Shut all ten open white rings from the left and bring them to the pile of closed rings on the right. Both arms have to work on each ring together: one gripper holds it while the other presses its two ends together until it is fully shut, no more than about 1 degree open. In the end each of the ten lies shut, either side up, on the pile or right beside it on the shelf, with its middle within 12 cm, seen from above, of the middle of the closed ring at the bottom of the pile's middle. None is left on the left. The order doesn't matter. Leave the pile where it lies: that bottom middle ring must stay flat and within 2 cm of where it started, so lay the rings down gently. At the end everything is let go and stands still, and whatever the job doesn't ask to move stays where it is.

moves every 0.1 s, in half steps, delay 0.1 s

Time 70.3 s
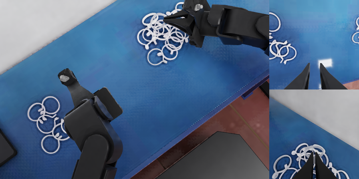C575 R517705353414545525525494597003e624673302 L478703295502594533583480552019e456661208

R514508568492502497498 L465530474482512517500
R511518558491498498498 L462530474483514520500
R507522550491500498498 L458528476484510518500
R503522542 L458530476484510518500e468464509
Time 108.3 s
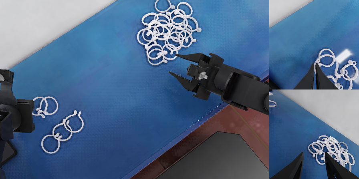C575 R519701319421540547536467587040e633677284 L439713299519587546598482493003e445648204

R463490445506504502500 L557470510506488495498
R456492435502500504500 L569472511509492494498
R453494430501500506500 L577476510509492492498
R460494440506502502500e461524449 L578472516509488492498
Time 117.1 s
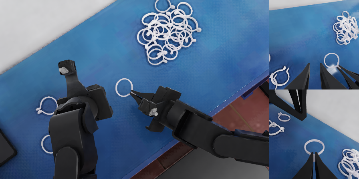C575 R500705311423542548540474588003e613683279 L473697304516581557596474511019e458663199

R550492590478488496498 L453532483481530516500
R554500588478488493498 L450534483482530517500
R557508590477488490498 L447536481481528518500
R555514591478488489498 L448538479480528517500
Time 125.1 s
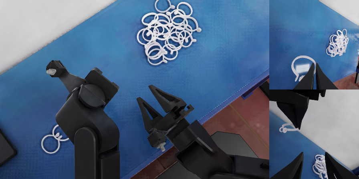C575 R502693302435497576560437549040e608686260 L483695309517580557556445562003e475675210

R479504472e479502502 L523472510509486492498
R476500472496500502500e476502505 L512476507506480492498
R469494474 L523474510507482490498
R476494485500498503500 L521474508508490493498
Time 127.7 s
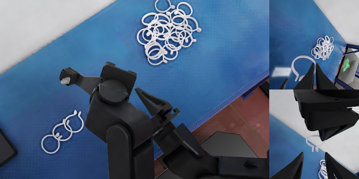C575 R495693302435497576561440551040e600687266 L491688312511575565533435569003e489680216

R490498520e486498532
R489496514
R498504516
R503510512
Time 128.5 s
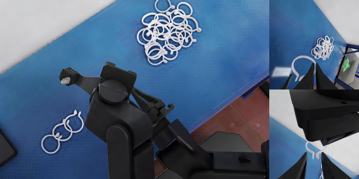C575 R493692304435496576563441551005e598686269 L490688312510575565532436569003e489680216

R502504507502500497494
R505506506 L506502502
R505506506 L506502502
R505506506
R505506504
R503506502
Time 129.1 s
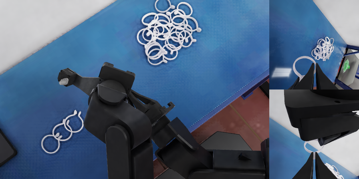C575 R493692304434496575562440550003e598686269 L490688312510575565532436569003e489680216

R502504501
R502504501
R502506501
R502504501
R502504501
R502504501
R502504501
R502504501
R502504501
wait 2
L498500499500500500518
L498498499500500500518
R500504503 L498496496500500500514
R497492500 L498492493
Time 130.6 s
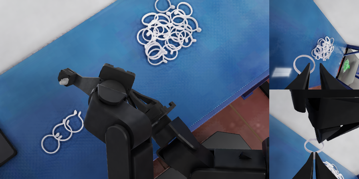C575 R494694305435498576560438550003e598686270 L490688312511575565532436569019e489680215

R497494500 L494486491
R499496502e496500515 L493480490
R522500514496498505498e522498524 L465490477
R540498523498494503498 L443500465502502504500
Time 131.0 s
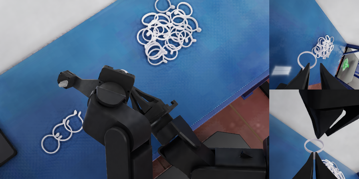C575 R498698309436500576561439551003e603686273 L488687309513575565533435569019e485679212

R552492531487492508498 L443510463498514509500
R551488533472488514498 L458514466496524515500
R528476513485492514498 L480512480497518510500
R528470523485494514498 L483514482496518509500
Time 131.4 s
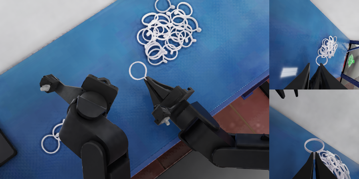C575 R507701315432508573559446561003e613684280 L480688305514576563544438565019e479677206

R529486524472490514498 L486516482496528512500
R530476523484492511498 L477520480493518512500
R538482533484494511498 L472520481492516511500
R530488527472488514498 L481514486496528512500
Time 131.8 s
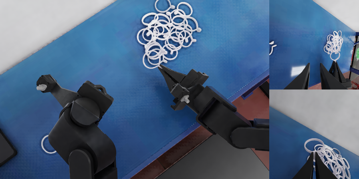C575 R514703322427519566557464574003e623679286 L480689302521578559561442554019e472674201

R523480520484492511498 L477514488494518511500
R535482533486496509498 L466520482493516512500
R528492526472490514498 L481518486495528514500e450464483
R523484520484492511498 L476516482494518511500e452466484
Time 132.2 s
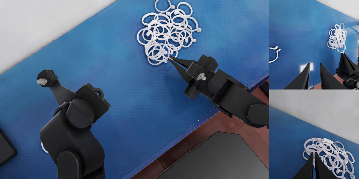C575 R520705327423526558554479581003e630675291 L479691300525580555572447544019e467670199

R534488535487494508498 L464516481495516514500
R527496528473490512498 L478516483495526514500
R522490524486494509498 L478518486494518511500
R531492538492496507498 L470518483494516511500
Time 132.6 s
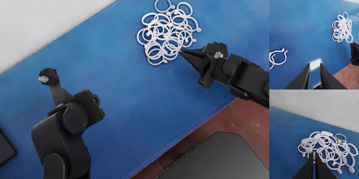C575 R529707336421531553552490585003e638670296 L474693297525583550582454535019e459665196

R524506528482492511498 L476518482493526512500
R526508529489496504498e518486509 L473516482494518511500e462464494
R527516540 L468516483494516511500e459460495
R513522522 L474520478494528515500
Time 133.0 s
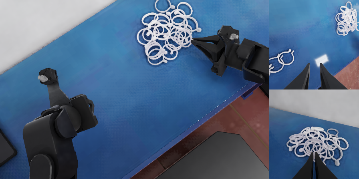C575 R534708342418532547550498587003e643666299 L472695294528585545590460520019e454659195

R507528508 L468522476492530517500
R500518503 L462522477494530518500
R488498496 L464522475494530518500
R483490492 L462522474493528520500
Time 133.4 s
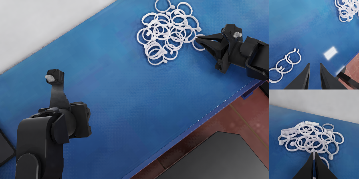C575 R537714344419534548550498586003e643665299 L469698290528589536596472495019e448652194

R482488491501498506498 L462522474493528520500
R483488490501498506498 L464522475492530517500
R483488490501498506498 L462524477492530517500e471460509
R483488490500496507498 L460524477494528518500e473462510
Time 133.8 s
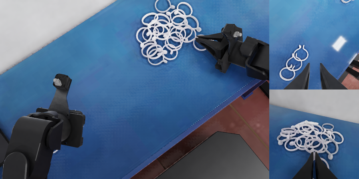C575 R537714344419533548550498586003e643665299 L466701287527592529595481475019e444648195

R483488490499498504498 L459522475493530520500
R489492494 L462522474494528518500
R490494493 L465522477494528518500
R490496493 L464522475494528518500
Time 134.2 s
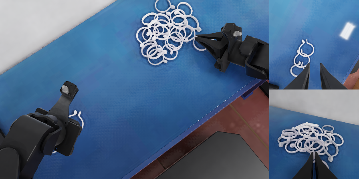C575 R537713344418532548550498587003e643665299 L462705282521596521588491453019e441643197

R492498494 L467522481495528516500
R494498495 L469524482494526515500
R495498496 L477528490496512509500
L487528498
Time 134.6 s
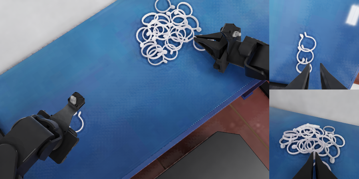C575 R536712343418532547550499587003e643666299 L458709280515597516578498438019e440640199

L493526500
L500524500
L504520501
L507522500
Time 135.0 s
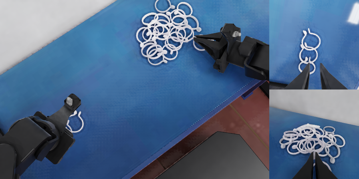C575 R536712343418532547550499587003e643666299 L456711280514598517579499439019e440641200

L507524500
L508528499
L510526497
L508520493
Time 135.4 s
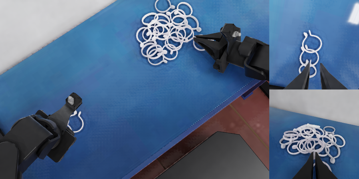C575 R536712343418532547550499587003e643666299 L457713281514598517579499439019e440641201

L506516495
L506514495
L506514495
L506512495
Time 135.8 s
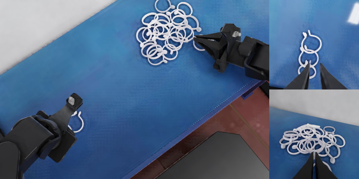C575 R536712343418532547550499587003e643666299 L457714281514598516579499439019e440642201

L505510496
L503506500
hold
hold
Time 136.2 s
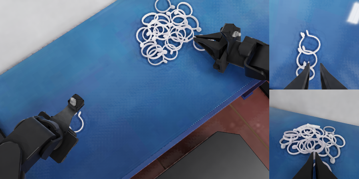C575 R536712343418532547550499587003e642666299 L458715281514598516579498439019e441642201

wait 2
R485502506 L504508498
R469502515 L507514498
R475508514 L508518499
R495520506 L508518503
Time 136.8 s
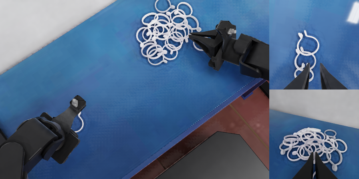C575 R530710346417529548550500587003e640667300 L459717280514598516578498438019e441643202

R513528500498500496516 L502518504
R512524497498500496516 L502518504
R511520498498500496514 L502514501
R510518497 L502510501
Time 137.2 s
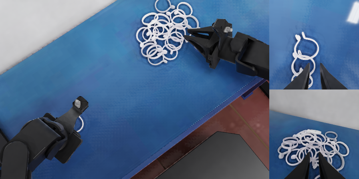C575 R530711346417530547549500587018e638667300 L459720281515598516579498438019e442645203

R516512495 L500506500
R522504491
R530490487 L499500502500498500481
R536474485 L499500502500498500481
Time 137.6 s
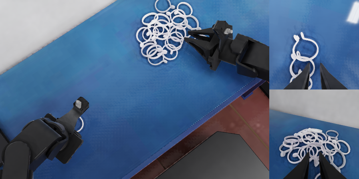C575 R531711342417531546549501587018e641666300 L459721281514598515579498438006e442645203

R546476495498496489500 L500500503500500500493
R553484502496490479500
R557488510495486474500
R560490510494486471500
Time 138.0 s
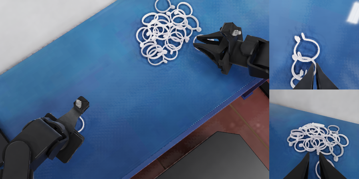C575 R538710340419543539543501590018e647661302 L459721281515598516579498438004e442645203

R558494509493486470500
R554498505492484471500 L497498500
R552498511494484471500 L496498499
R553500512494484471500 L494496501
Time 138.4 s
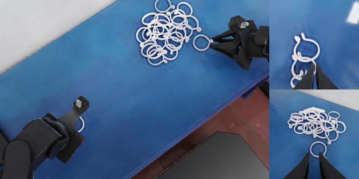C575 R549711340427564525532500595018e653651309 L459721281514598516579498438004e442645203

R545508506493484472500 L494494501
R540514507495486474500 L493492500
R524510511496494485500 L493484500
R521506516500500493500 L494476501
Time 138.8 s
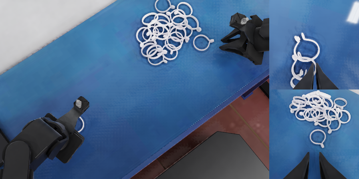C575 R553712339434573516525501597018e654646312 L460721280515598514579497439004e442645203

R522506514502502494500 L494472505
R520506513502500494500 L492466507
R519506512 L491464506
R520506513 L489466504
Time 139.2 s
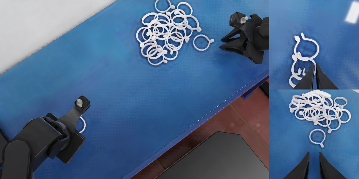C575 R554713339435574516525501597018e654646313 L460718280515598513579496438004e442644203

R515502514 L491466506
R507500508 L490468507
L488472506
L488478506
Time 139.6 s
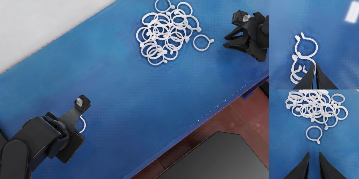C575 R555713340435574517525500597018e654645313 L461717280515598513578496438004e442644202

L489480504
L489480504
L489480504
L489484504
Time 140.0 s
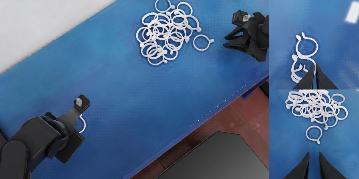C575 R555713340436575517525500597018e654645313 L459715280515598514578497438004e441643202

L496492505
hold
hold
hold
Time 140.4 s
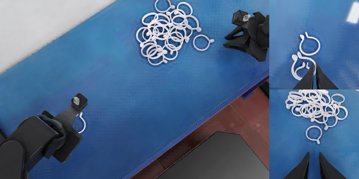C575 R555713340436575517525500597018e654644314 L459714281514598515578498438004e441642202

hold
R495506504500490497500
R490510510500478493500
R489512524502474491500
R490514527501472488500
R494520525500472487500
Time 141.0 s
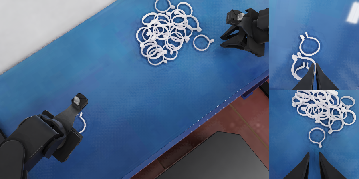C575 R553714342438579501503501600018e649643320 L459714281514598515578498438004e441642202

R488522523500472490500
R484524515500474490500
R474524505499474492500
R469524492497484498500
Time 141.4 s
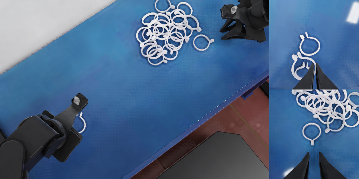C575 R553717347446583491484500599018e643641326 L459714281514598515578498438004e441642202

R472522491
R478522486
R477522480
R476520479
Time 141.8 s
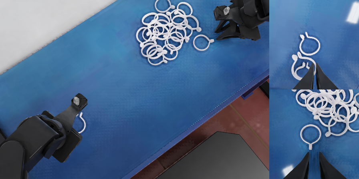C575 R552719347446584491484501599018e640642327 L459714281514598515578498438004e441642202

R474518481
R478514483
R481510486
R481506486499498502482
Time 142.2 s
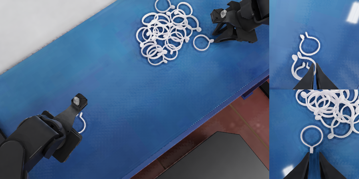C575 R551721346446584490484501599013e638644327 L459714281514598515578498438004e441642202

R482506487499498502482
R481504486499498504493
R481504486
R485504486
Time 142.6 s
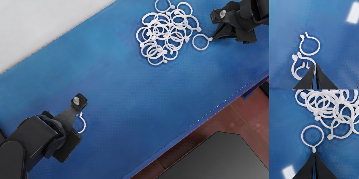C575 R549721346445583490484501599003e638644327 L459714281514598515578498438004e441642202

R493504490
R496502495
R498502496
R498502496
R498502496
R498502496
R500502497
R500502497
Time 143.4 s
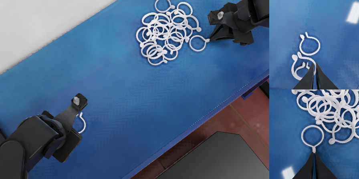C575 R548721345445583490483501599003e637645327 L459714281514598515578498438004e441642202

hold
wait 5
R501490498
R501478498
R499448504500504500498
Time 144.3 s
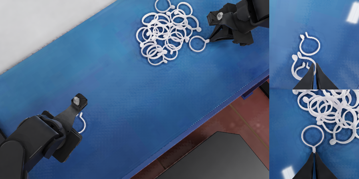C575 R548721344446583489483502598003e638644327 L459714281514598515578498438004e441642202

R495422516503510500498
R487402545507522500498
R476398562507534500498
R461424566506532502498
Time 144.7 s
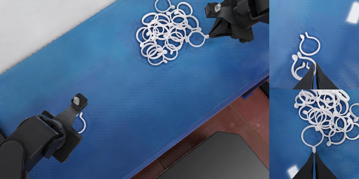C575 R545707348448586498501503600003e638644327 L459714281514598515578498438004e441642202

R447446571508526503498
R449468565505524504498
R456502549502524504498
R475528544502524501498
